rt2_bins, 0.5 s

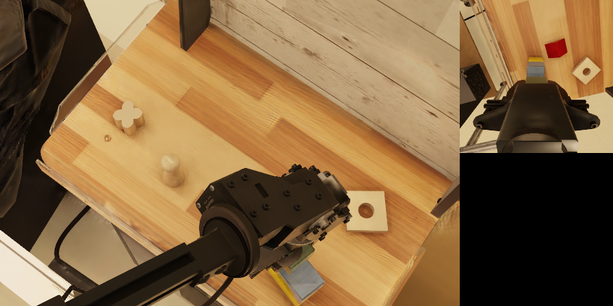R 220 -70 108, 1 -1 -100, 96 -27 1, 29. Camera 74 -109 767, 27 19 -94, 59 -81 0

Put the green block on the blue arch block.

0 127 120 119 128 128 127 255
